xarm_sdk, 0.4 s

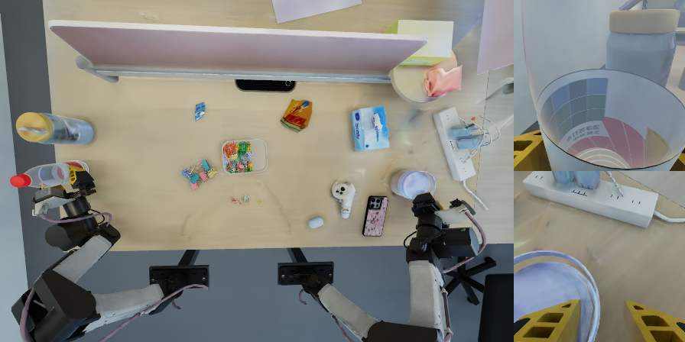R 300 -618 99, 56 -57 -60, -71 -70 0, 31. L 386 539 94, 92 38 -4, 38 -92 0, 61. Camera 459 1 762, -10 -6 -99, 1 -100 6
right.set_servo_cartesian([299.8, -618.5, 98.5, 179.8, -52.8, -45.5])
right.set_gripper_position(280)
left.set_servo_cartesian([386.2, 539.0, 94.3, -175.9, -87.6, 18.3])
left.set_gripper_position(547)

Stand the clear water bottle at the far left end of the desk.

right.set_servo_cartesian([303.6, -620.2, 92.4, 179.9, -52.6, -45.3])
right.set_gripper_position(274)
left.set_servo_cartesian([385.0, 537.7, 89.2, -178.9, -87.2, 21.3])
left.set_gripper_position(490)
